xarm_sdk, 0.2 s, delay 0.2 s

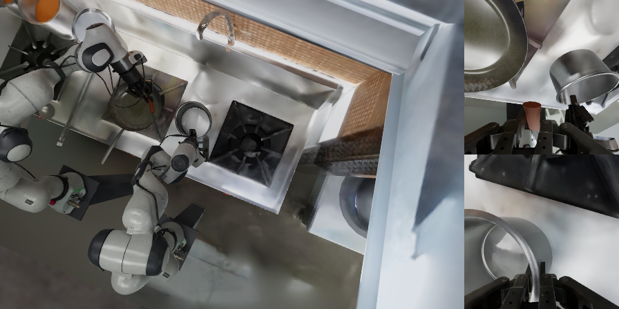R 524 -204 103, 35 15 -93, -85 -36 -38, 12. L 587 44 233, -35 -53 -77, 61 -76 24, 23. Camera 470 -450 1383, 5 3 -100, 44 -90 0
right.set_servo_cartesian([524.3, -204.3, 103.1, -157.8, 0.0, -66.8])
right.set_gripper_position(116)
left.set_servo_cartesian([587.5, 44.2, 232.7, 162.7, 36.0, 28.3])
left.set_gripper_position(219)

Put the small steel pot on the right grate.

right.set_servo_cartesian([518.7, -202.3, 168.7, -157.8, 0.1, -67.3])
right.set_gripper_position(2)
left.set_servo_cartesian([587.4, 44.1, 232.8, 162.7, 36.0, 28.3])
left.set_gripper_position(0)
